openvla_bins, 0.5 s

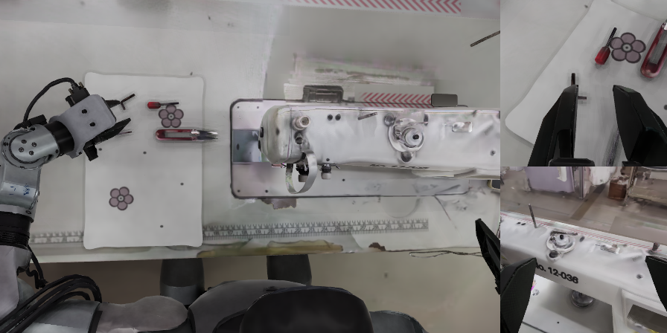R 315 56 498, -40 -89 22, 91 -37 17, 82. L -213 -86 678, 55 -41 73, 47 87 13, 27. Camera 752, 15 0 -99

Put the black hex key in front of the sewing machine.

128 128 128 128 128 128 255 127 120 130 118 130 122 86
